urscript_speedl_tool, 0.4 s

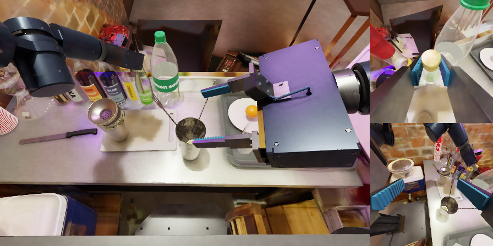R 31 231 161, -87 48 15, 17 0 99, 91. L -162 366 479, 30 68 67, 91 0 -41, 24. Base. Head 0 57. Camera 618, -1 84 54, 100 1 0

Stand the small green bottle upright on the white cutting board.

speedl(in_tool([0.000, 0.000, 0.000, 0.00, 0.00, 0.00]), a=5) # right
rq_move(0) # right
speedl(in_tool([-0.032, 0.011, -0.032, -0.09, 0.02, 0.09]), a=5) # left
rq_move(255) # left
set_base([0.000, 0.000, 0.000])
set_head([0.00, 0.00])
